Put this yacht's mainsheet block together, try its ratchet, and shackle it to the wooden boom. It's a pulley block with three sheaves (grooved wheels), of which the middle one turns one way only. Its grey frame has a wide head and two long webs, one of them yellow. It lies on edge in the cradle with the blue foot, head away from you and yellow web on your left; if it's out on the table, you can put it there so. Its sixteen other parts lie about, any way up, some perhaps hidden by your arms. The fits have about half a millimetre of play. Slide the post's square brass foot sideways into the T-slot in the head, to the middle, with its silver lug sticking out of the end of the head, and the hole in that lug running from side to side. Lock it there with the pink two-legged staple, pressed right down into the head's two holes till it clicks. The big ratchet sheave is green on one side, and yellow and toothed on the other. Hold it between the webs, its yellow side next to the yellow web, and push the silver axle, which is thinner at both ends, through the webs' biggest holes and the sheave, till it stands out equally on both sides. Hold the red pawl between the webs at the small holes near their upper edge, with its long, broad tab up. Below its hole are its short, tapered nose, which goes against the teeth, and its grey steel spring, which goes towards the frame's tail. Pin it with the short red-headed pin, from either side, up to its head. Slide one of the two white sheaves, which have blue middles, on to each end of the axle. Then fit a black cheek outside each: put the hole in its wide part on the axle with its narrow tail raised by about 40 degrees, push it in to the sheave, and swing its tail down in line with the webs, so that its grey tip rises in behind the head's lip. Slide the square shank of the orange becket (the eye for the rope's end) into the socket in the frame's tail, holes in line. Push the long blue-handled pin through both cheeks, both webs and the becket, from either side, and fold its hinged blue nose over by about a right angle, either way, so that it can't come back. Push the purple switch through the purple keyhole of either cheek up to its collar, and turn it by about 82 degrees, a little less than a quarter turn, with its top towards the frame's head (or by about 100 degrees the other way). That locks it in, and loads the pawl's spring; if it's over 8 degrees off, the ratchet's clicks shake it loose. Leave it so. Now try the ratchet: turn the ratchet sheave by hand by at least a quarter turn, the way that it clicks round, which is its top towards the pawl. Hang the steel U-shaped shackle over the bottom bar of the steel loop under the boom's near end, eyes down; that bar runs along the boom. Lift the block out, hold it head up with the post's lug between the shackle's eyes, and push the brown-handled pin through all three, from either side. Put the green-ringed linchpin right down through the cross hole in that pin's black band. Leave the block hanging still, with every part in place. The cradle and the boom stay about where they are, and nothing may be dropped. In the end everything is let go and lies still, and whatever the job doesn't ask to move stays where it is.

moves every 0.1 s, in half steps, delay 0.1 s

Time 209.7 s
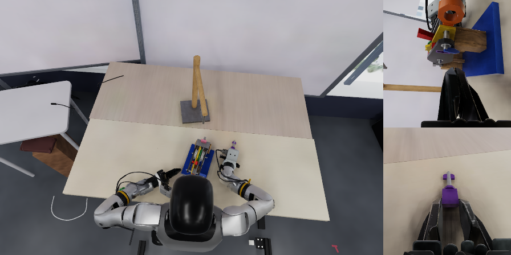C561 R556759362530545584594499467019e571717292 L493741332588507547501599483000e425715282

R502500500500500502490
R502500500500500500490
R497466492
R495430484
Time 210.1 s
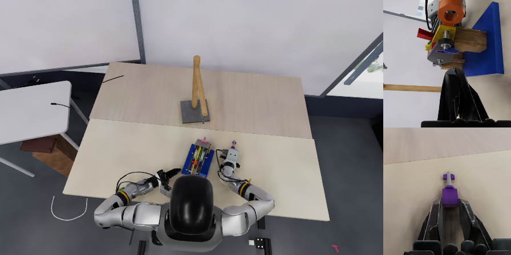C561 R557758362530545584594499467019e571716292 L493741332588507547501599483000e425715282

R491442485
R485476491
R492498497
hold
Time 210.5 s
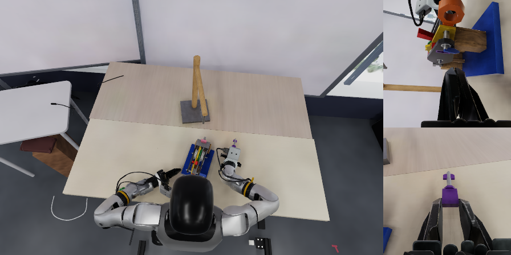C561 R556750360529545584595499467019e574712291 L493741332588507547501599483000e425715282

hold
hold
hold
R495486492505492490490
R491474485511482479490
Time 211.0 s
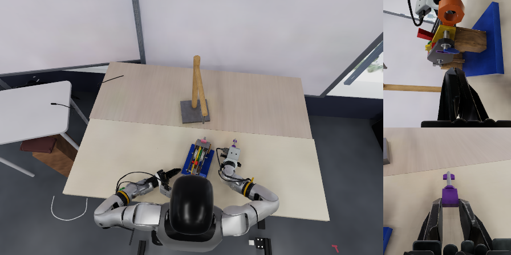C561 R555750360529545585595499468019e574712291 L493741332588507547501599483000e425715282

R480454471519468462490
R473444462525460452490
R469436458528454448490
R465436456528452448490
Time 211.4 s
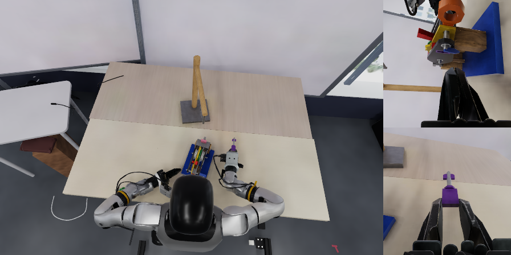C561 R554741356522528593597480483019e578707287 L493741332588507547501599483000e425715282

R463442455528452448490
R460450453528452446490
R462464453526452446490
R462476453526452446490
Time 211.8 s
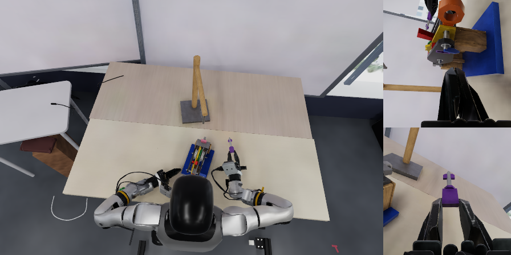C561 R549730349501506600587450502019e581700282 L493741332588507547501599483000e425715282

R464490450526452446490
R466500450526452446490
R470516450524452446490
R470528450524454446490
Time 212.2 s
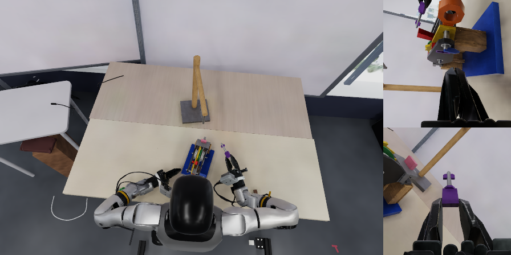C561 R544726342473492596564424511019e582696278 L493741332588507547501599483000e425715282

R472544448524454444490
R474550448526456444490
R478554449524458444490
R480554449522460446490
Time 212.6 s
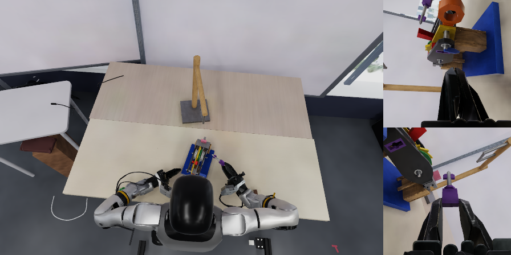C561 R538730334445489583533406510019e582696278 L493741332588507547501599483000e425715282

R483548457519466455490
R485542463515470461490
R484532477508480473490
R481526487503490482490
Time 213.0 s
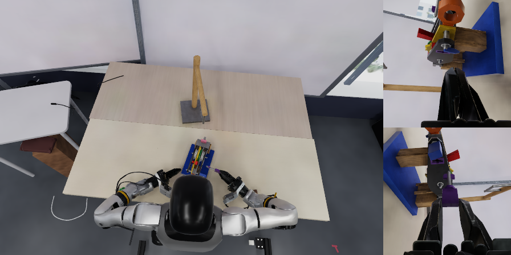C561 R534736328427495568507400500019e582697278 L493741332588507547501599483000e425715282

R490518495499498492490
R496512496
R502510494
R504510494
